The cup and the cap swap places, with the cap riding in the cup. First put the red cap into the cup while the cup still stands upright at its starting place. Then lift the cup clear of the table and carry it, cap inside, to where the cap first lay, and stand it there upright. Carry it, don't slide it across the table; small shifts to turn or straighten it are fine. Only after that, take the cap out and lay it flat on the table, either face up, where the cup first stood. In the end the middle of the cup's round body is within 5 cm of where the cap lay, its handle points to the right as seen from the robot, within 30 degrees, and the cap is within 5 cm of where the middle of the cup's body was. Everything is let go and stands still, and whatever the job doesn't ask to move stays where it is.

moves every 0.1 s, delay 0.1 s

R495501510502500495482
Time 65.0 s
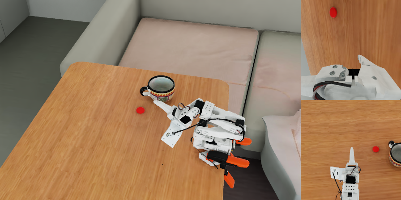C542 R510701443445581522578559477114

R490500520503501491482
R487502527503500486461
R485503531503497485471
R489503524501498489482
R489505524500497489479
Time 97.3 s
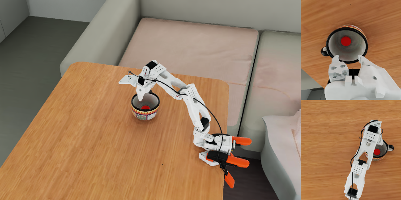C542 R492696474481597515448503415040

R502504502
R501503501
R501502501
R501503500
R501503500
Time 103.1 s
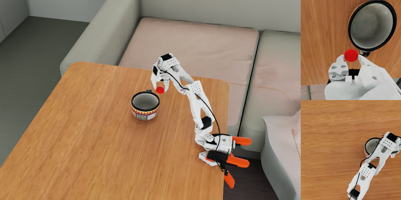C542 R508698488487597519402484516029

R509518510496518501490
R508519509497515501490
R505517507499510501490
R504512506500508501490
R503511505499507501490
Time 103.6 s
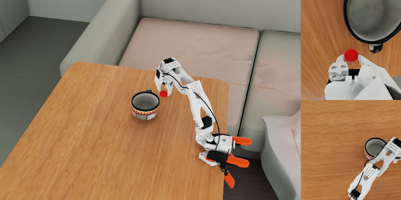C542 R512707492491598516411485542029

R502506504500504500490
R500505503
R499504504
R499506503501501501490
R500507502
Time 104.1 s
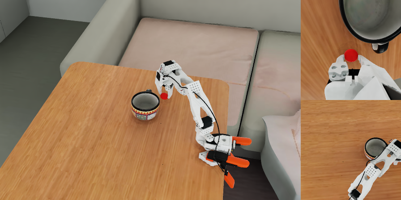C542 R513711493491598516412485545029

R500507502
R500506502
R500502502
R500500502
R500499502
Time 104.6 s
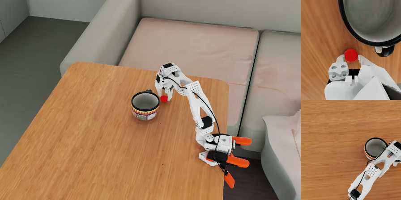C542 R513714493492599514412486546029

hold
R500498503
R500498502
R499499501
hold
hold
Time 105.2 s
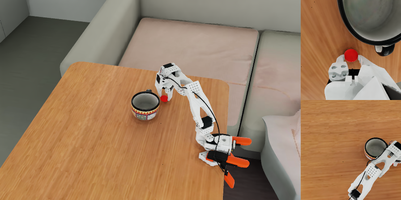C542 R513714493492598515412485546029

hold
R499502500
R499505499499499499490
R499504499499500499514
R500503498498500499512
R499501499500499500509
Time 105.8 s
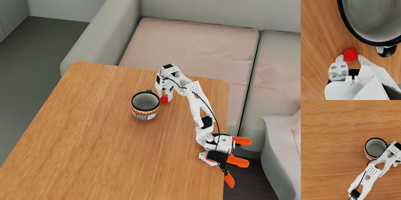C542 R513715493492598515413485546038

hold
hold
hold
hold
R498491501501500501506
R498483501502500501506
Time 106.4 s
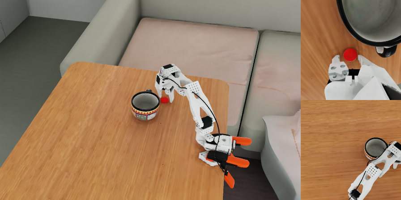C542 R512714493491598516413485546041

R501477496502499501511
R505474490501500501508
R510472482505500503508
R513475476508500504505
R508483486506500504500
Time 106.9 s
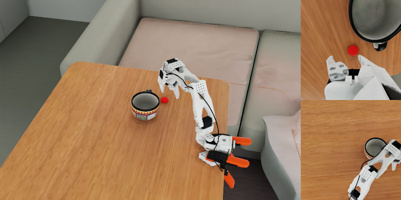C542 R515704488490598519413482546053

R502492497503500502500
hold
hold
hold
hold
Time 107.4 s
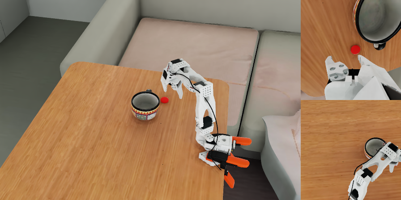C542 R517701485488597523413478545055

hold
hold
hold
hold
hold
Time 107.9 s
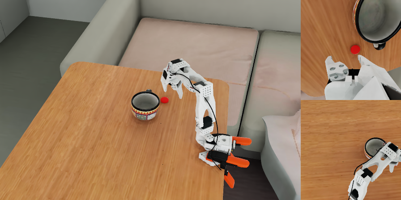C542 R517701486488597523413478545055

hold
hold
hold
hold
hold
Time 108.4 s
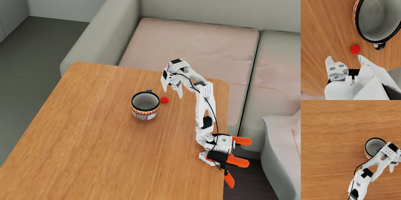C542 R517701486488597523413478545055

done
